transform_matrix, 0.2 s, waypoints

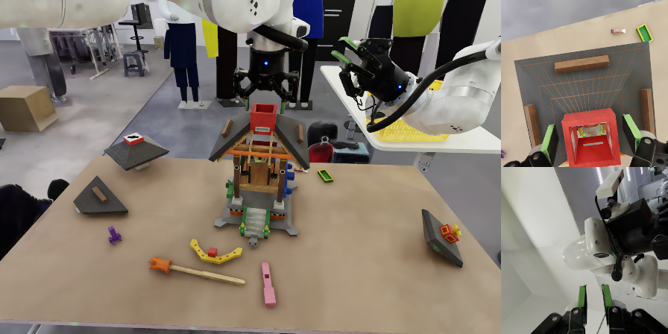R 501 -156 457, -12 85 51, -26 47 -84, 23. L 541 -6 303, 25 -2 -97, -10 -100 -1, 82. Camera -101 18 577, 82 1 -57, 3 -100 2
right matrix: 0.959 -0.257 -0.120 0.501 0.233 0.470 0.851 -0.156 -0.163 -0.844 0.511 0.457; gripper: 0.023
left matrix: 0.964 -0.095 0.249 0.541 -0.095 -0.995 -0.015 -0.006 0.249 -0.009 -0.968 0.303; gripper: 0.082

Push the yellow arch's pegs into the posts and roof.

right matrix: 0.958 -0.259 -0.120 0.501 0.234 0.470 0.851 -0.156 -0.164 -0.844 0.511 0.457
left matrix: 0.964 -0.102 0.247 0.533 -0.099 -0.995 -0.025 -0.006 0.248 0.000 -0.969 0.331
